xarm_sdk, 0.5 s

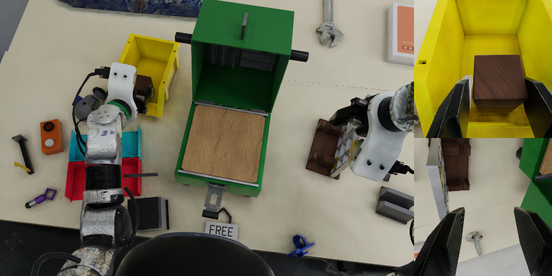R 344 -214 193, 28 19 -94, 15 96 24, 42. L 464 189 58, 86 -11 -49, -13 -99 -1, 40. Camera 81 -3 683, 40 4 -92, 11 -99 0
right.set_servo_cartesian([343.8, -214.5, 192.7, 165.6, 13.8, 167.3])
right.set_gripper_position(434)
left.set_servo_cartesian([464.4, 189.5, 58.2, -179.4, -60.4, -8.1])
left.set_gripper_position(416)

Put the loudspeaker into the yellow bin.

right.set_servo_cartesian([341.2, -199.9, 184.4, 160.7, 12.9, 167.6])
right.set_gripper_position(270)
left.set_servo_cartesian([463.8, 189.4, 57.2, -180.3, -60.6, -7.1])
left.set_gripper_position(565)
